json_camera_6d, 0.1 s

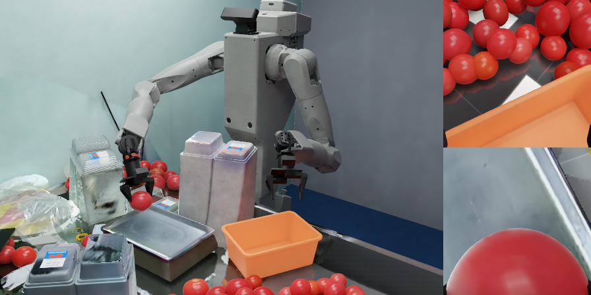R -285 191 1553, 26 95 -17, -88 16 -45, 67. L 216 163 1452, -4 86 -51, -100 -2 5, 89. Base. Head 0 54. Camera 913, 0 -94 -34
{"right": {"position": [-0.285, 0.191, 1.553], "rotation": [0.397, -0.268, -0.878, -0.879, 0.165, -0.447], "gripper": 0.067}, "left": {"position": [0.216, 0.163, 1.452], "rotation": [-0.030, -0.508, -0.861, -0.999, -0.020, 0.047], "gripper": 0.089}, "base": [0.000, 0.000, 0.000], "head": [0.000, 0.946]}

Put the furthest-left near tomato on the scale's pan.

{"right": {"position": [-0.279, 0.205, 1.541], "rotation": [0.394, -0.273, -0.877, -0.875, 0.180, -0.449], "gripper": 0.056}, "left": {"position": [0.216, 0.163, 1.452], "rotation": [-0.030, -0.509, -0.860, -0.999, -0.021, 0.047], "gripper": 0.089}, "base": [0.000, 0.000, 0.000], "head": [0.000, 0.946]}
